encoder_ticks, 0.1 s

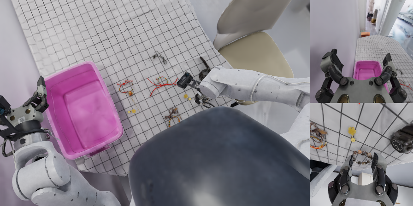R joints -45 -28 18 -111 -26 25 70, 285 -259 48, 0 2 -100, 44 -90 -2, 58. L joints 73 -85 -101 -141 78 -2 -66, 472 289 490, 99 0 -12, 0 -100 0, 121. Camera 186 25 1043, 16 -8 -98, -43 -90 0
1538,1732,2256,783,1753,2331,2844,58,2883,1081,902,440,2930,2024,1295,121

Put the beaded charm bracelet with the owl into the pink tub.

1576,1707,2277,709,1760,2392,2896,18,2883,1081,902,440,2930,2024,1295,121
